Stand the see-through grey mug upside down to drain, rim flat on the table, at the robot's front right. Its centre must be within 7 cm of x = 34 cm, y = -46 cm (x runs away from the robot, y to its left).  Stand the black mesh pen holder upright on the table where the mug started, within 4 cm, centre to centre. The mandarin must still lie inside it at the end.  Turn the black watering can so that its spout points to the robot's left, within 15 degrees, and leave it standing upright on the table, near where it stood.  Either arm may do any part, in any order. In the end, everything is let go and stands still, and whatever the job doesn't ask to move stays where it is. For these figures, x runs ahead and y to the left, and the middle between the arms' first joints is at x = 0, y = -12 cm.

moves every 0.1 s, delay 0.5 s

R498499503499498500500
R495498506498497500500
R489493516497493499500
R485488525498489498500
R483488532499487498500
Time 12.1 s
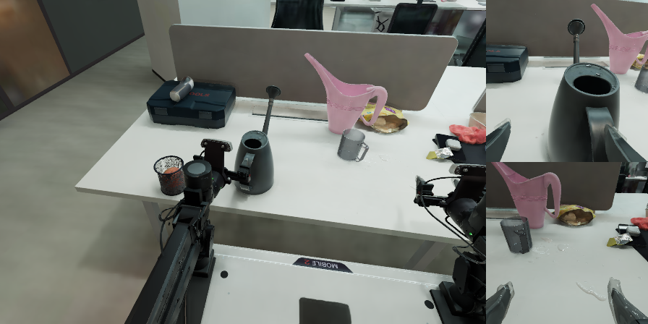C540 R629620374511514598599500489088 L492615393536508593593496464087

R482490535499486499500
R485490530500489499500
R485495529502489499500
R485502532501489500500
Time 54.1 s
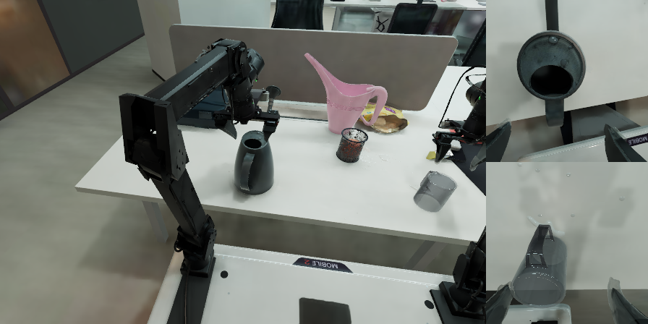C540 R653622391497600492598501479088 L505602395518596522593490466087

L498495501
L500494502
L500494502
L500494502
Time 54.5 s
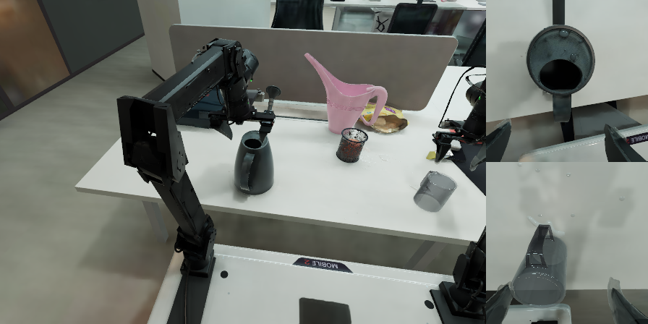C540 R653622391497600492598501479088 L502602394518596522594490467087

L500494502
L500494502
L500494502
L500495502
L501497502
L501498502
L501498502
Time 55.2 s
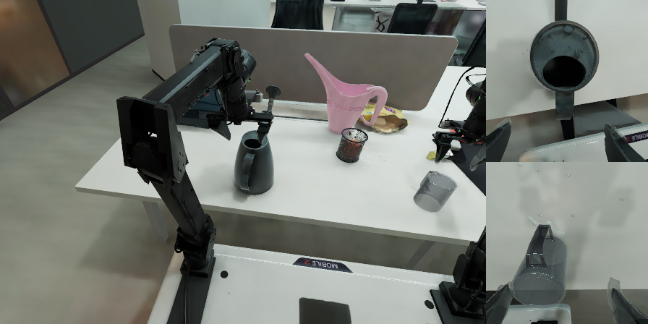C540 R653622391497600492598501479088 L501602394518596521594490467087

L501498502
L501499502
L501499502
hold
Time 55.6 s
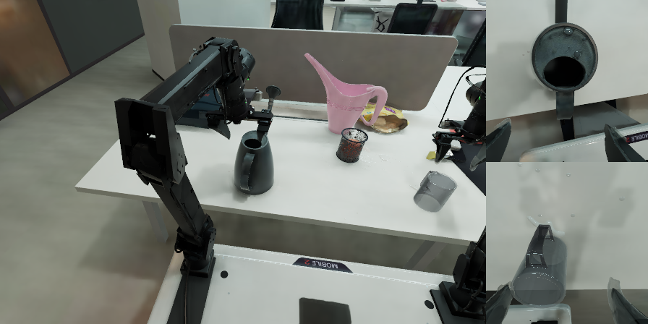C540 R653622391497600492598501479088 L501601394519596523594490467087

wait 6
L500503499498500501465
L500506499496501501465
L501514497490502502478
L502520494486504503495
L502527492484504503500
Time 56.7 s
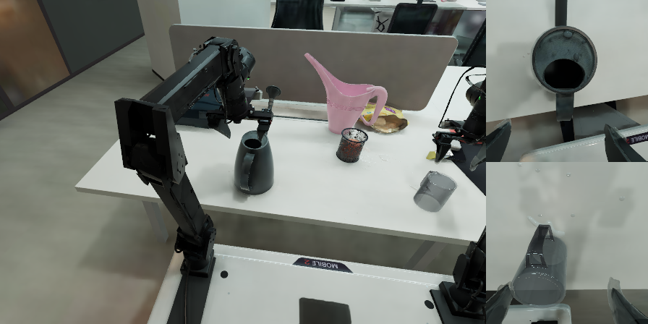C540 R653622391497600492598501479088 L501601395519595523594490467087

L502527492485503503500
L501521493488503502500
L501518494492502501500
L501516494495501501500
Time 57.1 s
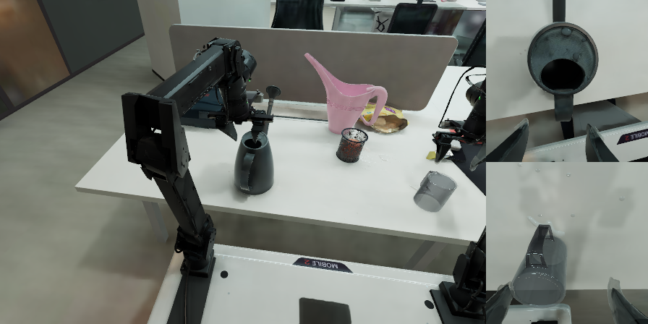C540 R653622391497600492598501479088 L502605395517598513593488466052

L501515496496501501500
L501512498497501501500
L501510497497501500500
L500507497
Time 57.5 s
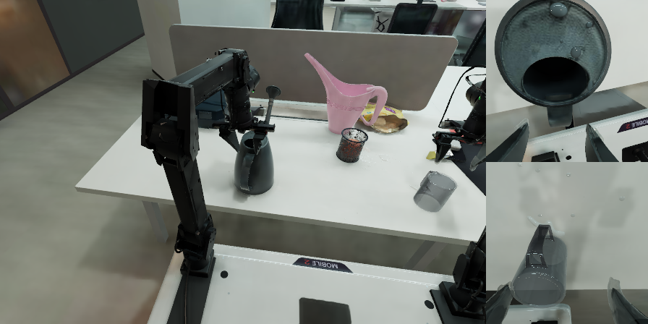C540 R653622391497600492598501479088 L503613393515599499592486465052

L500507497
L501508497
L501509497
L500508497
